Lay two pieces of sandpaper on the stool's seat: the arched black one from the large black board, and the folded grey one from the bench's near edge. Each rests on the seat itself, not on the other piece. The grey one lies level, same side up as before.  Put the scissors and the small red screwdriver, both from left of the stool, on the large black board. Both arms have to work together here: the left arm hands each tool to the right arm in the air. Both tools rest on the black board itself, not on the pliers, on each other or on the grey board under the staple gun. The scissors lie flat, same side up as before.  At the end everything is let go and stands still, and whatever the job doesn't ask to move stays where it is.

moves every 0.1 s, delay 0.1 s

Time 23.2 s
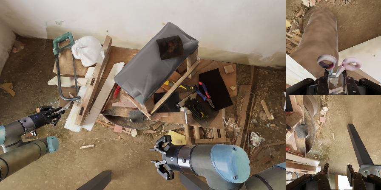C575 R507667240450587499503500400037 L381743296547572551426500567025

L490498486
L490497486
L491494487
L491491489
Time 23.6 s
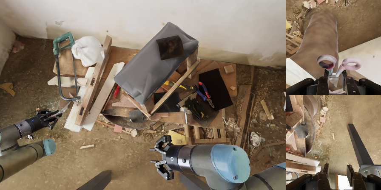C575 R507667240450587499503500400037 L378742291547572551426500567025

L494487491
L494486493
L496484494
L496484495
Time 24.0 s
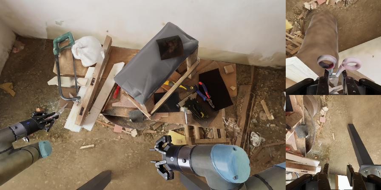C575 R507667240450587499503500400037 L375738289547572551426500568025

L497484495
L497484495
L497487495
L498489496
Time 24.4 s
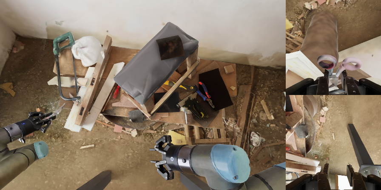C575 R507667240450587499503500400037 L374733287547572551426500568025

L499494498
L499497499
L500499499
hold
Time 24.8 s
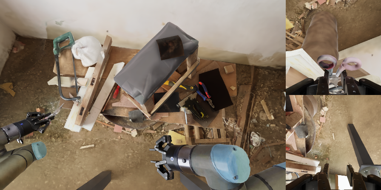C575 R507667240450587499503500400037 L374731287547572551426500567025

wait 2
L504497501
L518492505500503500490
L539484509501507500490
L562476512501511500490
L580469510502514500490
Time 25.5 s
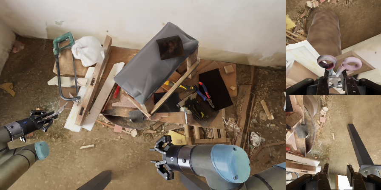C575 R507667240450587499503500400037 L383727289550571549430500571025

L596463505501517499490
L608459496502519499490
L617455485502520498490
L620453472502521498490
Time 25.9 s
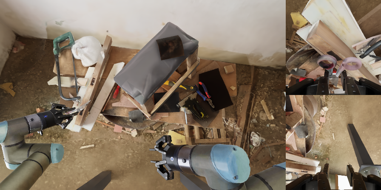C575 R507667240450587499503500400037 L418713290560570539447499585025

L618452458501521497490
L613453446501522497490
L603456436501521496490
L590459431500520496490
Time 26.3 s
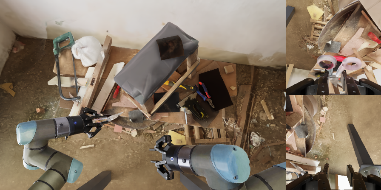C575 R507667240450587499503500400037 L460696274571567522471499596025

L575463430500518496490
L561468434500516497490
L546475442500513497490
L531481454499510498490
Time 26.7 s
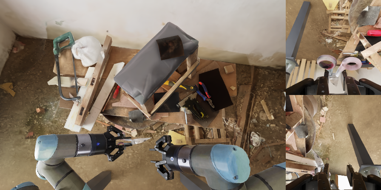C575 R507667240450587499503500400037 L487683250578563506493499600025

L517489471499506499490
L507495487
L502499498
hold
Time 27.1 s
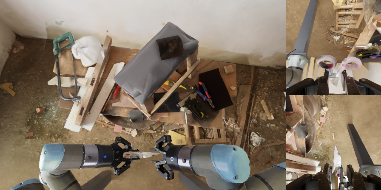C575 R507667240450587499503500400037 L493679240579562499501500600025

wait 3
R492513500500498500500
R479538499500494500500
R474550496500493500500
R483533496500495500500
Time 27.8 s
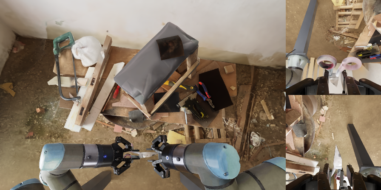C575 R503674240450587497507500400037 L493679240579562499501500600025

R495510498
hold
hold
hold
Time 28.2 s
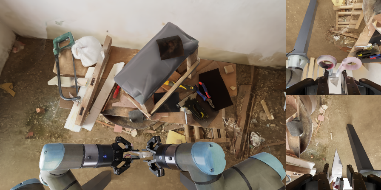C575 R500680239450587496509500400037 L493679240579562499501500600025

R500500500499500500464
R500500500499500500464
R500500500500500500464
R499501499500500500480
